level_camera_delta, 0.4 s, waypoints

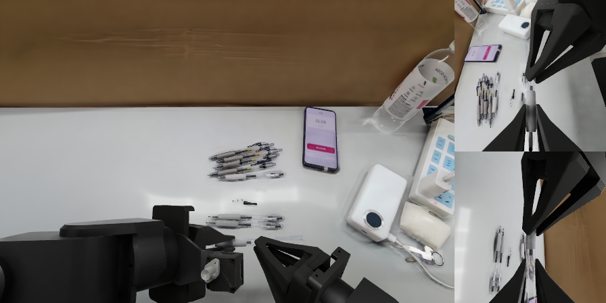R 68 352 53, -64 41 65, 0 -85 53, 10. L 17 350 57, 74 63 23, 2 32 -95, 11. Camera 485, 5 87 49, 100 -5 0

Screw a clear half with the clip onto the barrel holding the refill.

R501492501469499500494 L503497496523501500494
